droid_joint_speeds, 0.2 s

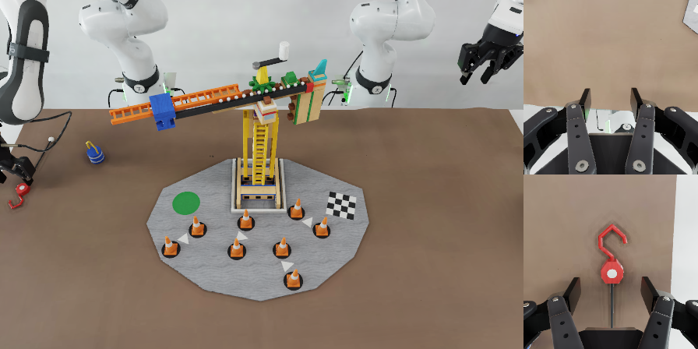R joints 15 9 -45 -132 10 139 -29, 459 -661 48, 1 0 -100, -12 -99 0, 71. L joints -9 -37 16 -132 8 97 2, 354 505 316, 0 0 -100, 7 -100 0, 50. Camera 1055 -45 890, -59 4 -81, 3 100 3

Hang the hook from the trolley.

[-0.03, 0.11, 0.04, -0.01, 0.13, 0.08, -0.09, 0.18, 0.00, 0.00, 0.00, 0.00, 0.00, 0.00, 0.00, 0.43]
